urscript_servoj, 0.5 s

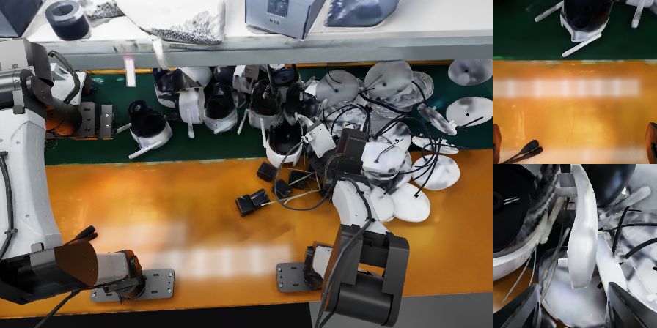R joints -16 64 27 1 -15 -45, 327 -278 121, 82 4 -57, 36 -81 46, 47. L joints 12 76 97 -85 6 11, 270 271 308, 45 0 -89, 0 -100 0, 98. Camera -143 -39 829, 51 -3 -86, -5 -100 1
servoj([-0.2831, 1.1219, 0.4688, 0.0223, -0.2702, -0.7906]) # right
rq_move(133) # right
servoj([0.2077, 1.3294, 1.6973, -1.4784, 0.0987, 0.1877]) # left
rq_move(0) # left

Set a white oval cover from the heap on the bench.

servoj([-0.2846, 1.1207, 0.4756, 0.0250, -0.2818, -0.7935]) # right
rq_move(136) # right
